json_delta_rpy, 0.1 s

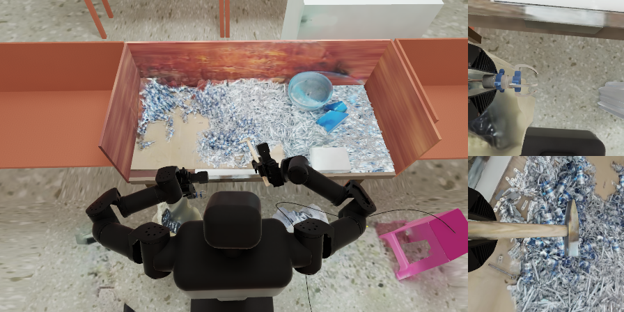R 468 -134 108, 65 22 -73, 39 -92 7, 22. L 357 188 -16, 2 -18 -98, -100 -6 -1, 18. Camera -160 10 1251, 50 -2 -87, -3 -100 1

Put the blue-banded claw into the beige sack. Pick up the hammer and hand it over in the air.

{"right": {"position": {"x": -0.2, "y": 7.4, "z": 1.3}, "rotation": {"roll": 0.4, "pitch": -1.6, "yaw": -1.4}, "grip": 0.00}, "left": {"position": {"x": -2.3, "y": 11.2, "z": -8.3}, "rotation": {"roll": -0.1, "pitch": 0.1, "yaw": 1.9}, "grip": 0.00}}
